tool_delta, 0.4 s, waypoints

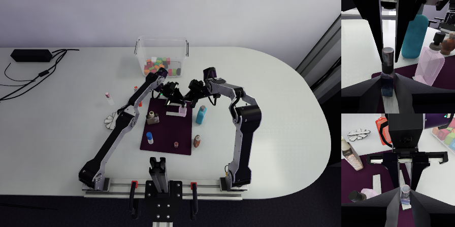R 70 803 567, -66 71 25, 35 0 94, 12. L 64 848 571, 85 42 -32, -36 1 -93, 18. Camera 884, -1 86 50, 100 1 0

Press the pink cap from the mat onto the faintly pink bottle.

R498500500500499501516 L500500500500500500520
